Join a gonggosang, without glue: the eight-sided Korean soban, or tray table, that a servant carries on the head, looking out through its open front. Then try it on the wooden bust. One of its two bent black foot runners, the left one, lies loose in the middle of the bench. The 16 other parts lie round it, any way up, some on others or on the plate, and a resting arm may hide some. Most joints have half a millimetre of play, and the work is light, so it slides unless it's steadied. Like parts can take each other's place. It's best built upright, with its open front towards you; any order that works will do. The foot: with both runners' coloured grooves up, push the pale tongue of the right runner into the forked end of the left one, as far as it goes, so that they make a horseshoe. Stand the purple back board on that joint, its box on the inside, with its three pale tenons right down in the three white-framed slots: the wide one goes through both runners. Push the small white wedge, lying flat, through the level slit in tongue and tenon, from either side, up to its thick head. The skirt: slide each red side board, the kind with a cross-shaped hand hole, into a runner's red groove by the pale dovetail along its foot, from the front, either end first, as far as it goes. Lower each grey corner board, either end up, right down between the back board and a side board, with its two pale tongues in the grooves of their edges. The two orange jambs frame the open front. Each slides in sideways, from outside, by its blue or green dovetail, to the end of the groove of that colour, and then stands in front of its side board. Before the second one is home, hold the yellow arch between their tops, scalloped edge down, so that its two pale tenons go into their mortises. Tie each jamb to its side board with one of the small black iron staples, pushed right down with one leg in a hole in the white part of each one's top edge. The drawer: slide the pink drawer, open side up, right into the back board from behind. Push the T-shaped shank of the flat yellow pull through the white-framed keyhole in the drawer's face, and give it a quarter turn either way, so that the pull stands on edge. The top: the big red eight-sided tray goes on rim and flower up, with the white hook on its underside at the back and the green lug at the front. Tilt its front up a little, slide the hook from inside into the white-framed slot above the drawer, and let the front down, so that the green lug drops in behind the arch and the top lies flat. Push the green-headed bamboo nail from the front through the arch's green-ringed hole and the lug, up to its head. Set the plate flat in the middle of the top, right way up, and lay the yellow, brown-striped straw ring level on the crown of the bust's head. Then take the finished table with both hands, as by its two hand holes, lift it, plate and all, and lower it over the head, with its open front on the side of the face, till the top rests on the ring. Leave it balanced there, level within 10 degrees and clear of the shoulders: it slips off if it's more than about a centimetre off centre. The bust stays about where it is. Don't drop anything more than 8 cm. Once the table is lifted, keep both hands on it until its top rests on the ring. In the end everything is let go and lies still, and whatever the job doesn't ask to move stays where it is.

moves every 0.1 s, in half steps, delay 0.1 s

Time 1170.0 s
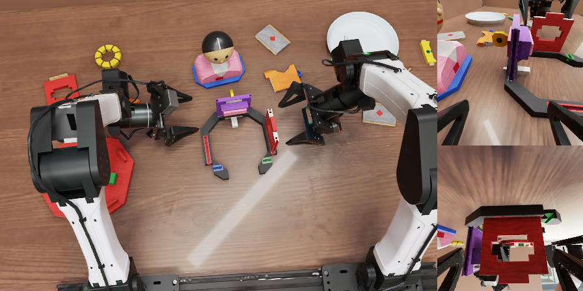C571 R535696329431572490515501401092 L480701337594532515517495402082

R514440486498502499500 L416448528520482513500
R511448493 L430450526521486512500
R505444481501502498500 L429462525518488512500
R502438466495504496500 L423468523514488511500
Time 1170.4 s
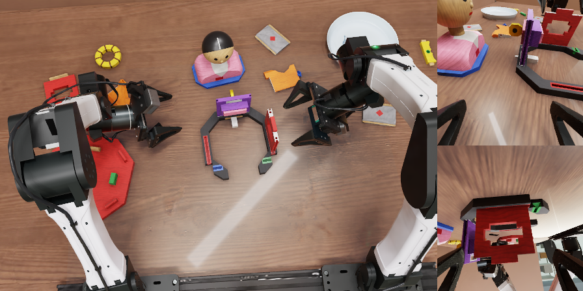C571 R537691326432572486514495401092 L469700337591535523527494404088

R501430457492504497500 L409476522513484513500
R500444472498504496500 L431480522514488511500
R496448469495506496460 L431484519514490511500
R497448459489506494460 L425484517510488510500
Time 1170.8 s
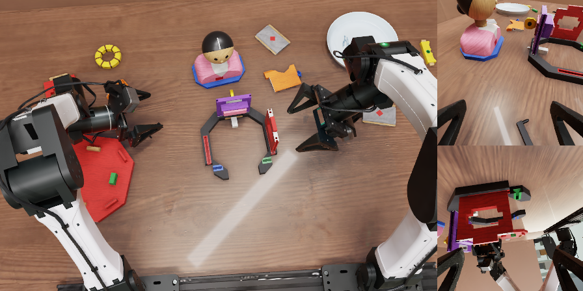C571 R538683320432571483513488402082 L457699338587538531535495407088

R495440448487508494479 L408488519510484513500
R492452455489504494500 L400492520507482513500
R487468462489500494500 L401492518506482512500
R485482465487498494500 L404494518504484514500
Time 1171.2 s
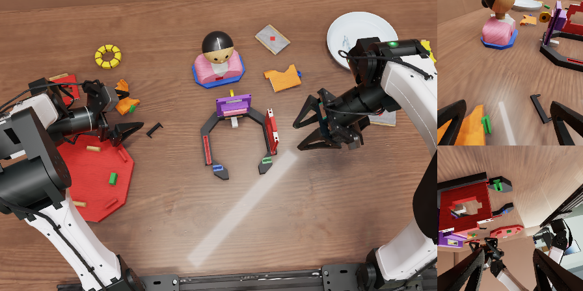C571 R538677314433571478510479403051 L444699339583541538544495410088

R489486476491498495500 L403494520504480514500
R493486487 L409494522503480515500
R493488492 L417494521502480514500
R495490493 L429494522501482511500
